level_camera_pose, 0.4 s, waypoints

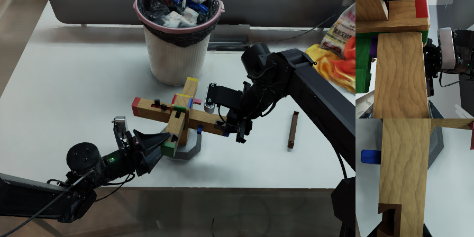R 139 575 394, -35 93 9, 25 0 97, 32. L -18 550 328, 87 -1 49, 0 -100 0, 44. Camera 716, 2 81 58, 100 -2 0
R535644349465593509525500597032 L496637332587499549500400500044

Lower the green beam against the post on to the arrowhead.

R535644349465593509525501597018 L496640332587499549500400500030
